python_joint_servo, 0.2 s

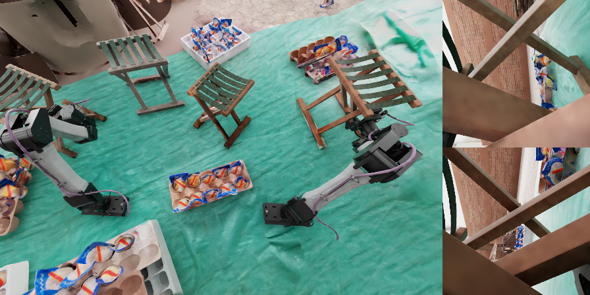R joints -51 135 77 58 -65 84, 455 -715 163, 97 25 0, 2 -10 -99, 90. L joints 21 126 51 75 -63 97, 367 698 149, 12 99 0, -11 1 -99, 90. Camera -20 -138 788, 38 4 -92, 5 -100 -2
right.servo_j([-0.885, 2.363, 1.344, 1.017, -1.141, 1.464])
right.gripper.move(0.090)
left.servo_j([0.365, 2.204, 0.894, 1.317, -1.094, 1.688])
left.gripper.move(0.090)

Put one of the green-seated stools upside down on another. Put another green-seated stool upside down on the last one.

right.servo_j([-0.886, 2.366, 1.350, 1.011, -1.149, 1.463])
right.gripper.move(0.050)
left.servo_j([0.364, 2.204, 0.893, 1.318, -1.094, 1.686])
left.gripper.move(0.050)
